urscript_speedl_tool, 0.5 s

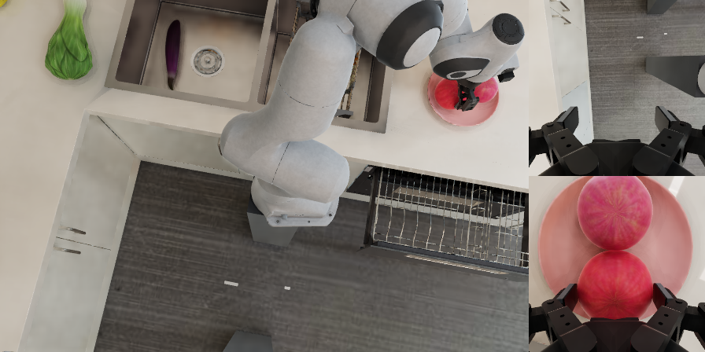R 498 1236 503, 4 100 1, 19 0 -98, 82. L -380 964 -183, 0 100 1, 98 1 -20, 85. Camera 1498, 0 98 22, 100 0 0

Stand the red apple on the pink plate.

speedl(in_tool([0.000, 0.001, -0.028, 0.00, -0.01, 0.00]), a=5) # right
rq_move(0) # right
speedl(in_tool([0.000, 0.000, 0.000, 0.00, 0.00, 0.00]), a=5) # left
rq_move(0) # left
